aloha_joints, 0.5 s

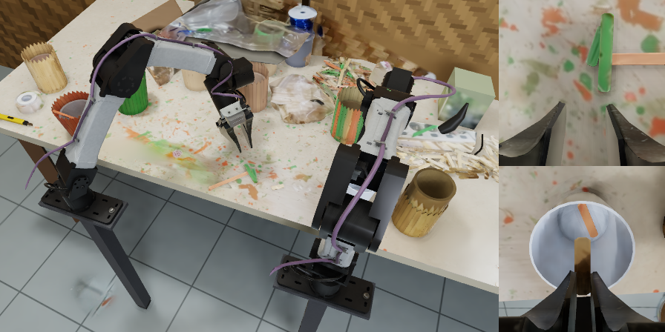R joints -5 73 58 -51 0 0, 260 -331 140, 40 -3 -92, -9 -100 -1, 10. L joints -34 128 96 -62 54 106, 284 -20 58, -48 -65 -59, -72 68 -15, 28. Camera -362 -270 852, 58 21 -79, 34 -94 0
[-0.593, 2.239, 1.683, -1.084, 0.937, 1.846, 0.32, -0.090, 1.278, 1.012, -0.893, -0.005, 0.008, 0.11]

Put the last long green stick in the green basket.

[-0.625, 2.346, 1.795, -1.205, 0.983, 1.890, 0.33, -0.090, 1.278, 1.012, -0.893, -0.005, 0.008, 0.00]
